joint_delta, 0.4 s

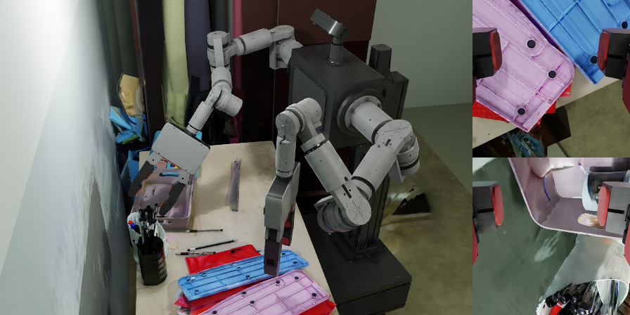R joints -4 103 2 -60 -129 -75 19, 673 -41 93, 59 10 -80, -70 54 -46, 106. L joints -157 -60 128 -108 -79 132 -23, 383 431 172, 0 -1 -100, -69 -72 1, 106. Camera 874 1408 1261, -29 -77 -56, -94 35 0

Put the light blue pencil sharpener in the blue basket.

R491381568468625565348500
